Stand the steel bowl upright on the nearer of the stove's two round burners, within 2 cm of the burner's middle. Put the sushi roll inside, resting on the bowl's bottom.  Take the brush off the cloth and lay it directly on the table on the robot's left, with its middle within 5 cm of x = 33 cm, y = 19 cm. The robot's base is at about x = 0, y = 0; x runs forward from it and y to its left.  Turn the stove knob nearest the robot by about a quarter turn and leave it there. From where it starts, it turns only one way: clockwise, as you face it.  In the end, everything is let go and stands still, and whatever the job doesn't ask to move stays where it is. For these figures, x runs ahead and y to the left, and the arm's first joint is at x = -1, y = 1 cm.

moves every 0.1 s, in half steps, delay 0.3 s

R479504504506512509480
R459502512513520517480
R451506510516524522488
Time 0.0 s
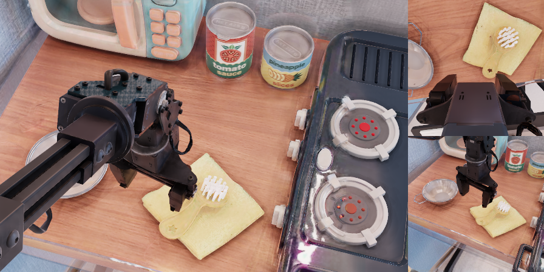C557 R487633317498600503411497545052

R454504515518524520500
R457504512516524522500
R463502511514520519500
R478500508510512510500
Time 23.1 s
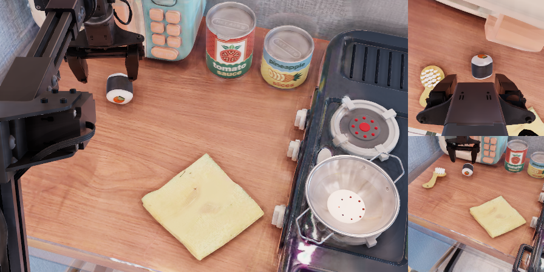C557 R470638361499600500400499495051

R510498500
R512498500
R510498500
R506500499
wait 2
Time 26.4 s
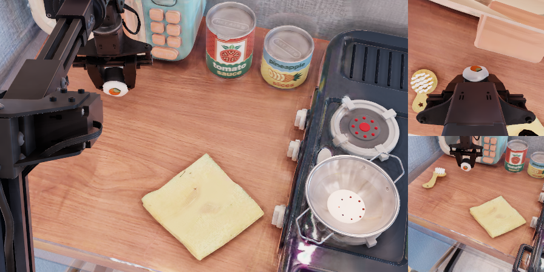C557 R472642361499600499400499496027

R502494502
R502496502
hold
hold
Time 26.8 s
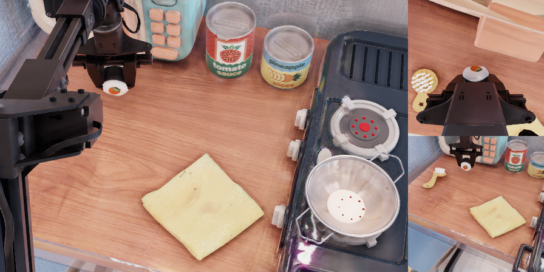C557 R472641361499600499400499496027

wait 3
R502470498500488500490
R505436497500478500490
R521416488502468500490
R537416479504464501490
R557440469502470500490
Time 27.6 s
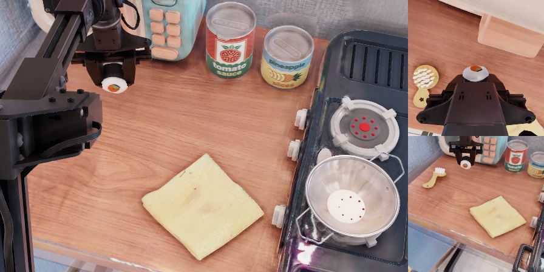C557 R471637360499600497400498490026

R569464463502476500490
R567478461500480500490
R566494456498482500490
R568498457500480500490
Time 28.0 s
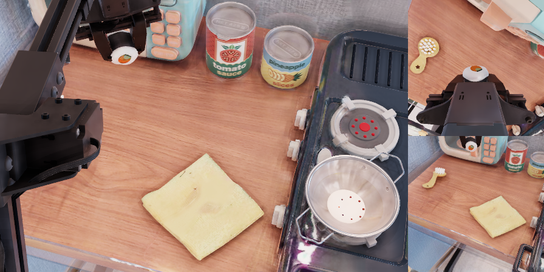C557 R478622357499600501406499465026

R571502453498480500490
R553502468500490500490
R553502468502490500490
R559504461500482500490
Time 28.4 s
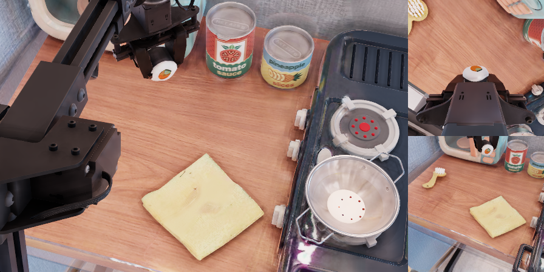C557 R489620349498600498414497449026

R569504453500482500490
R554502466500492500490
R552502466500492500490
R557504461500482500490
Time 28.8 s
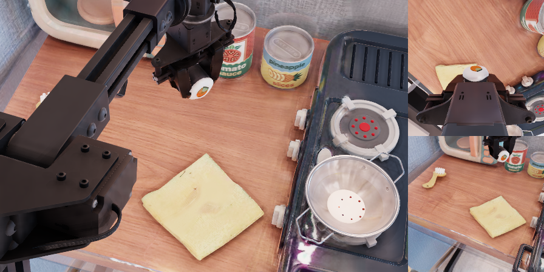C557 R499620342498600499422497438026

R569504453500482500490
R554504464500490500490
R552504464500490500490
R557506459500482500490
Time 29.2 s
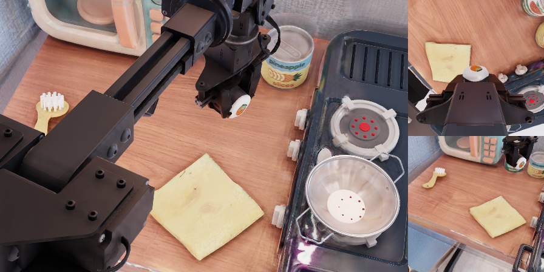C557 R509620336498600499430498429026

R569506453500482500490
R553504462500492500490
R550510463500490500490
R557516461500478500490
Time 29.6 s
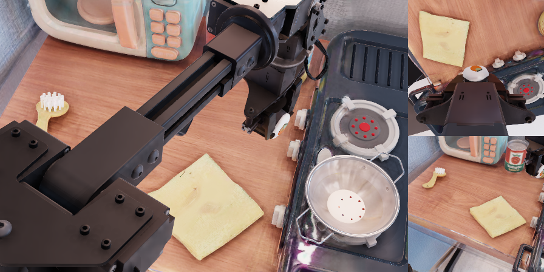C557 R519620329497600499440498420026

R566518456500478500490
R560532457500480500490
R548542465500482500490
R537540471500486502490
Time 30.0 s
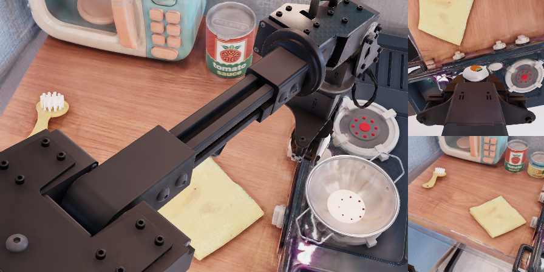C557 R529620323498600501452500412026

R525540479498490502490
R513540484498492502490
R506538489497492504490
R506534489497494504490
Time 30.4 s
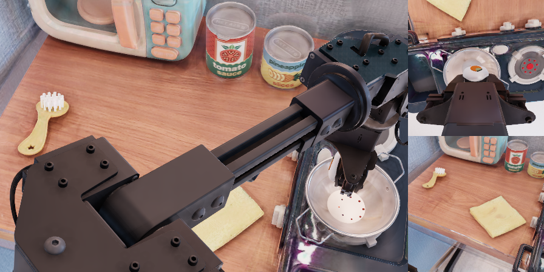C557 R538624318500600502464502407026

R506530489500494502490
R504520493
R502518492
R499522494
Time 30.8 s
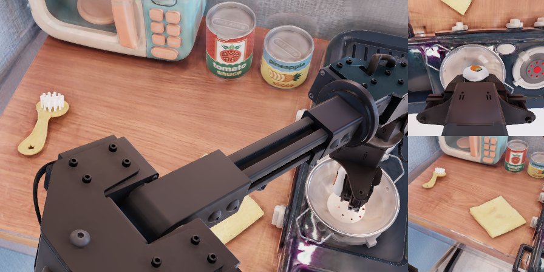C557 R539630317499600502470501405026

R501524494
R499524494
R499520494500502502515
R499514494500502502515
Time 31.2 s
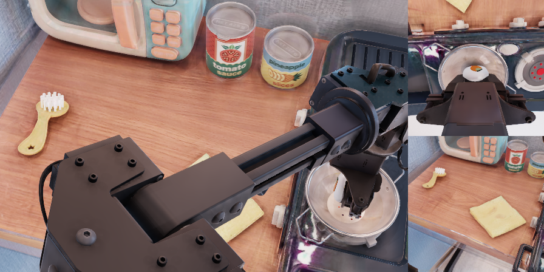C557 R540632316500600502471502404026

R501510496498500502513
R501510496
R499510496
R501506496
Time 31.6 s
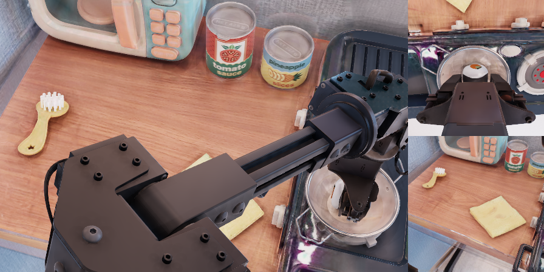C557 R539633316500600502471501404039

R501504496
hold
hold
hold
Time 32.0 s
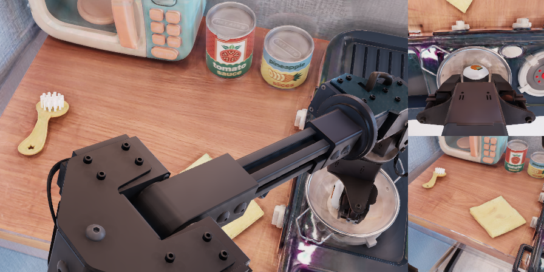C557 R539634316499600501470501404040

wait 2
R500472500
R500446500496500501500
R486430507483498503494
R472428515473496503494
R452444525471496502500
R429464539469492504500
R418486541468490506500
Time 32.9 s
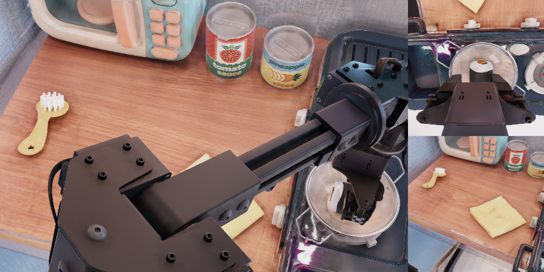C557 R539629313494599490471489405037

R420496541471490504500
R439500530479492504500
R448518524476494505500
R451530519469494504500
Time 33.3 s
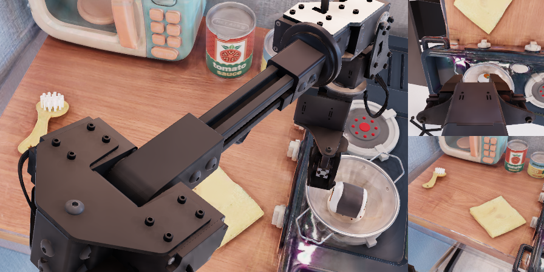C557 R527621317492595469474468409035

R462548515466492505500
R475550511473494505500
R487544505477496503500
R491526504485498501500
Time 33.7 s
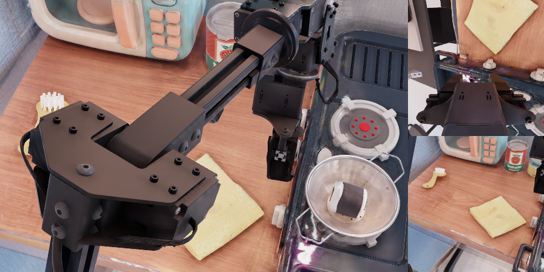C557 R519626320490587451479450416035

R493518507494498501500
R495518505
R497518504498498500500
R495514503
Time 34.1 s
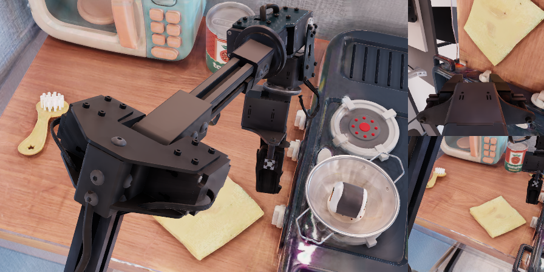C557 R517634319488579440482439423035

R497512504496500499500
R499512504
R498516502
R497514504
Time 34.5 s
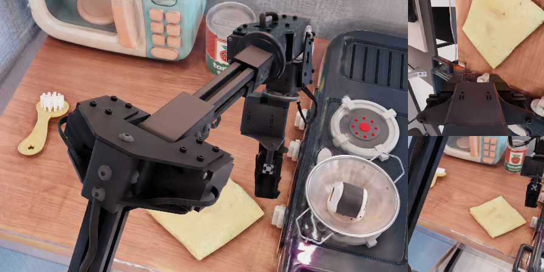C557 R517636319488577437483436425035

R497506504
R497502504
R499500506
R497498505
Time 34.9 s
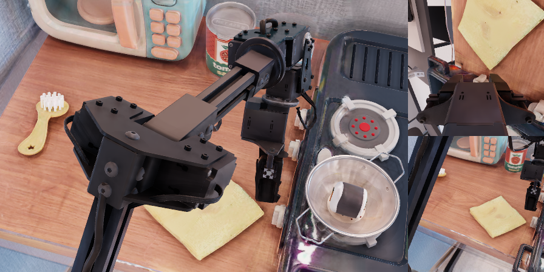C557 R517639319488577437483436425035

R497498504
R497498505
R497498504
R497498504
hold
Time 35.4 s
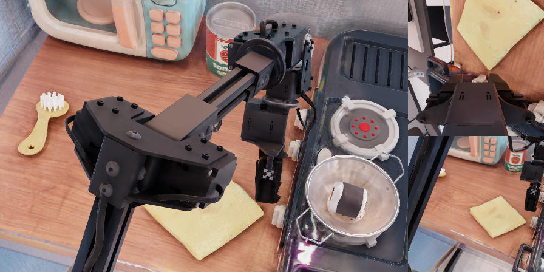C557 R517639319488577437483436425035

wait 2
R506506491
R513510484
R518510483
R516510483
R515510485
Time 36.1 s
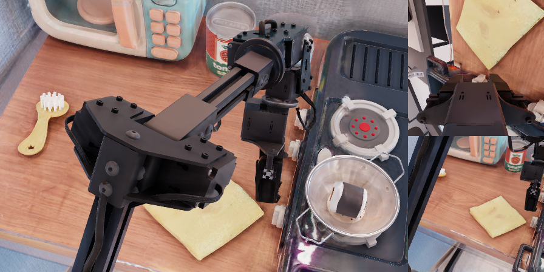C557 R518640319489577437482436425035

R513508484
R509508486
R505510485
R505510487
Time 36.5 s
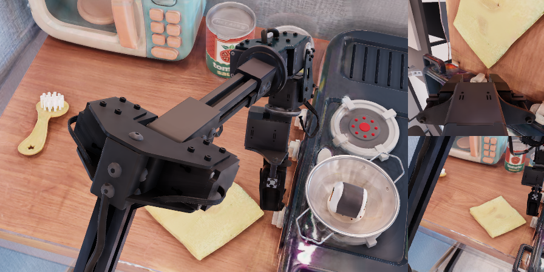C557 R519641318491577437481437425035

R505508487
R506504489
R506502491
R506500493
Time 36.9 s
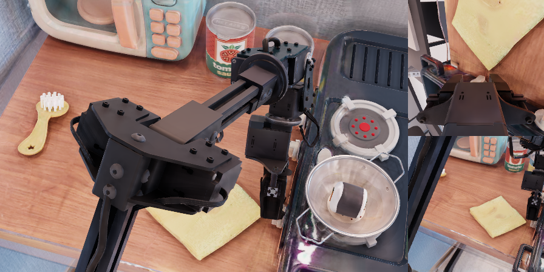C557 R519643316490577437482436425035

R506500493
R505500495
hold
hold
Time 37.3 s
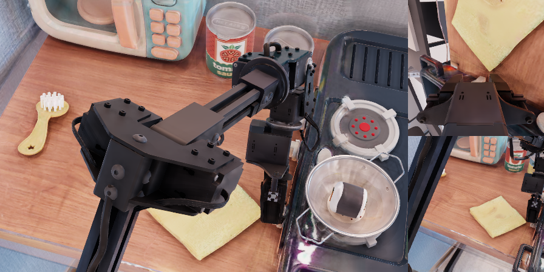C557 R519644315490577437482436425035

hold
R500500498498500500481
R500500498498500500481
R500500498498500500489
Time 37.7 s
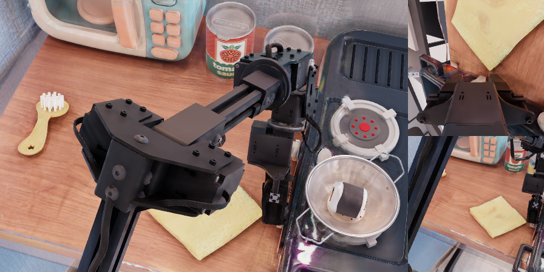C557 R519644315490577437482436425035

R500498498500500500490
R500500500500500500490
R500500500500500500491
hold
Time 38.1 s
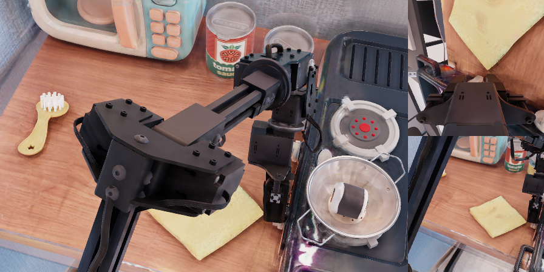C557 R520645316491578438482438424026

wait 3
R497500505512496492490
R495498513524494484490
R494500509528492483490
R494498509531492480490
R494498509531492478490
R496498507531494478490
R497496505533496480490
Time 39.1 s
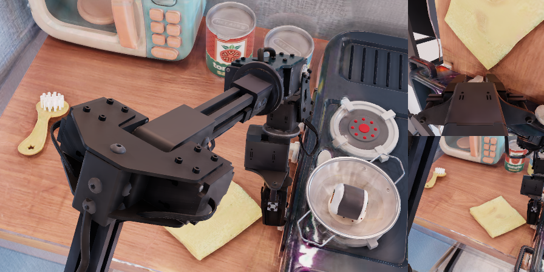C557 R520645315498586449481449416026

R499496504534498484490
R499494506533498486490
R498496508533498486490
R498498508535500489490
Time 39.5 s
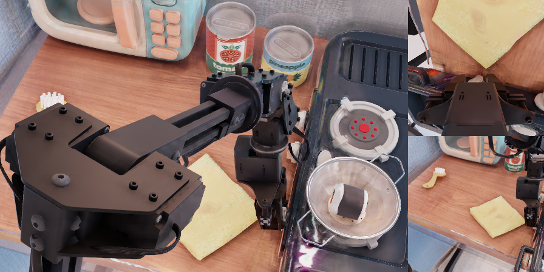C557 R520645315511594468477471407026

R498498508535500489490
R496496509533500486490
R498496510534500484490
R498496510534500484490
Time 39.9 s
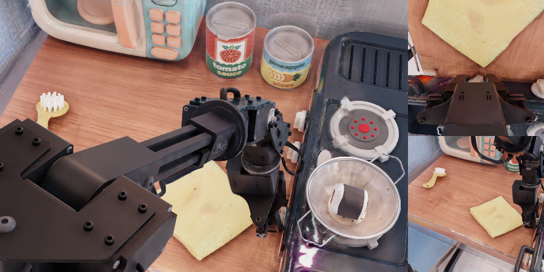C557 R520645315520597490477494403026

R498496510535500487490
R500494510535500489490
R498494510535500491490
R498494510536498493490
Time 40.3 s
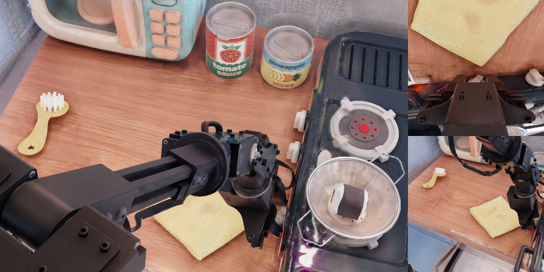C557 R520645315530595511476518405026

R498494510536498495490
R500494508536498495490
R498496508536498495490
R497502504537494499490
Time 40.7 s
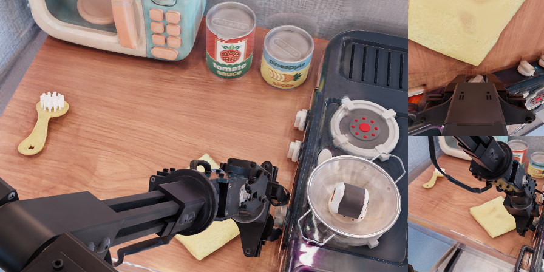C557 R520645316535588532478541412026

R495504505536490503490
R497502504536490503490
R499500504536490503490
R499500504520494500490
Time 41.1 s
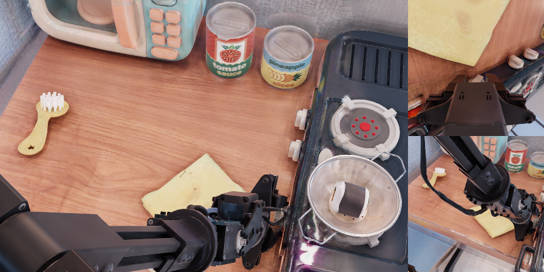C557 R520645316537576553481562424026

R501500504506500499490
R498498508
R497500505
R497500505
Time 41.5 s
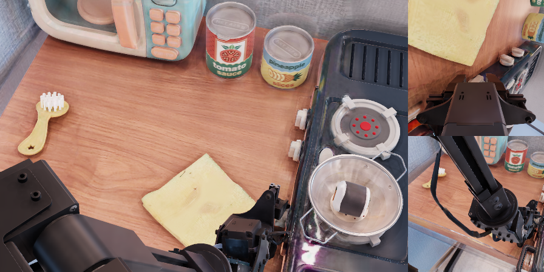C557 R520645316533565568484575436026

R497500505
R497500505
R499498504
hold
hold
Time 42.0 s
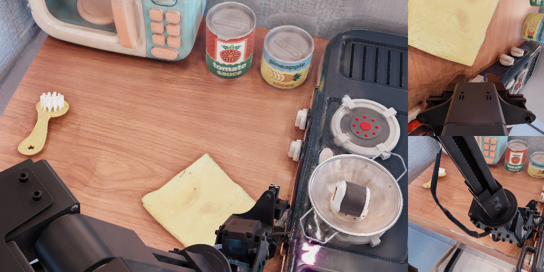C557 R520645316534565568484575436026

hold
R500500502500498500514
R500500502500500500508
R498502502500498502505
hold
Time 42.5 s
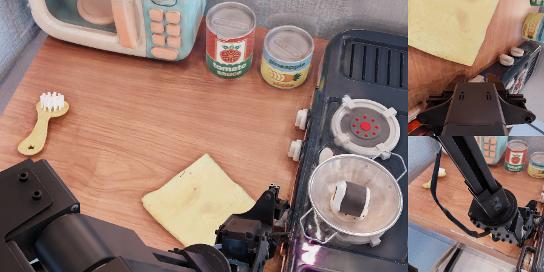C557 R520645316534565568484575436027

hold
hold
R500494492
R498488487
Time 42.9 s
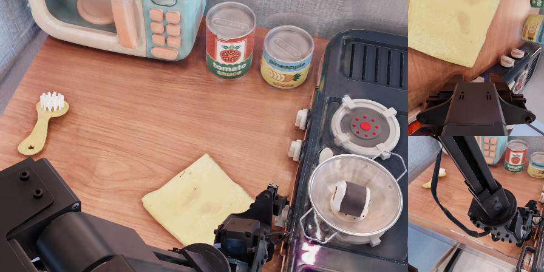C557 R520645316533565568484575436034

R500484482
R499482477
R495472495505498495500
R489466514508494491500
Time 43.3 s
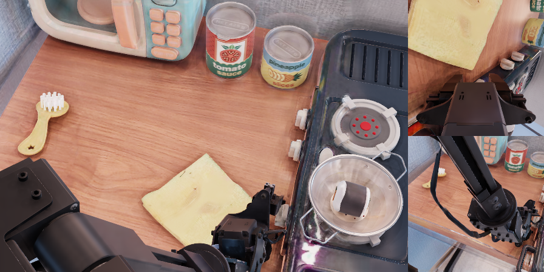C557 R519645316530566569485575435034

R474454536511484486507
R460444547513476484507
R453440552515474485515
R454442548515476485512
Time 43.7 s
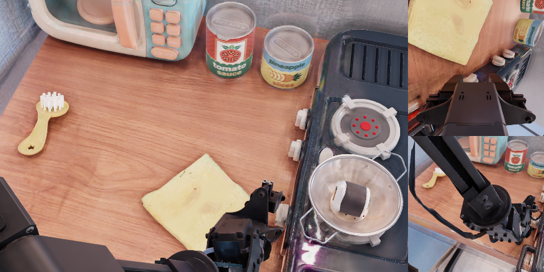C557 R518640316531562572489578438035

R462454535513482488507
R468462526510486490500
R481478512505492495500
R491488506
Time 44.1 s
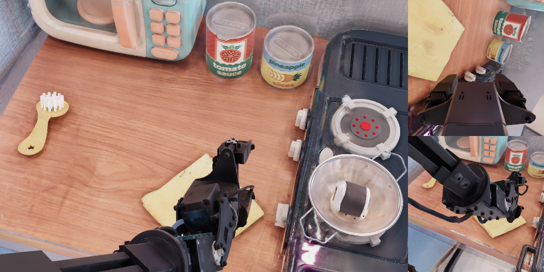C557 R510631324525554581504583444051

R498496502
hold
hold
hold
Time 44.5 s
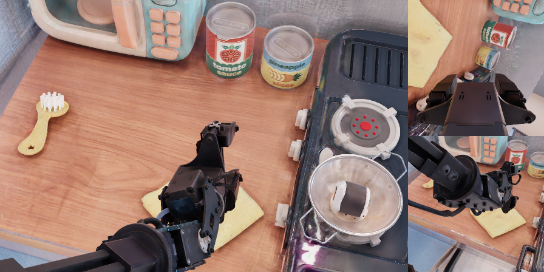C557 R507627327522550584509584447051

hold
hold
hold
hold
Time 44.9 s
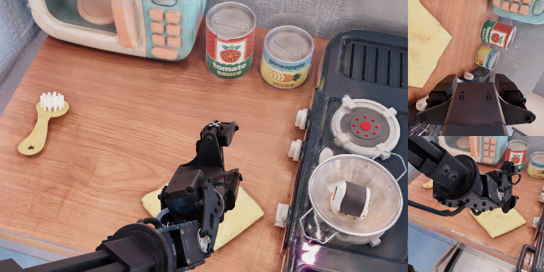C557 R506627327522550584509584447051

hold
hold
hold
hold
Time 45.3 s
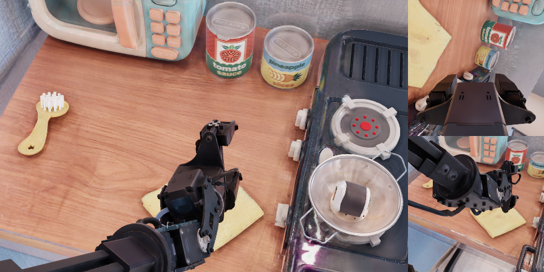C557 R506627327522550584509585447051

hold
hold
hold
hold
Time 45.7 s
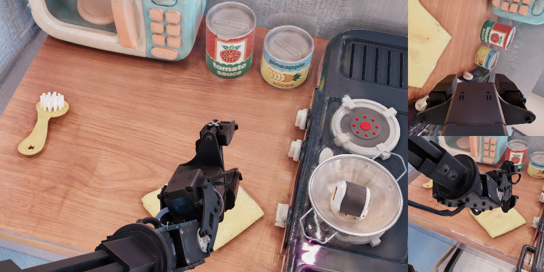C557 R506627327522550584509585447051

done
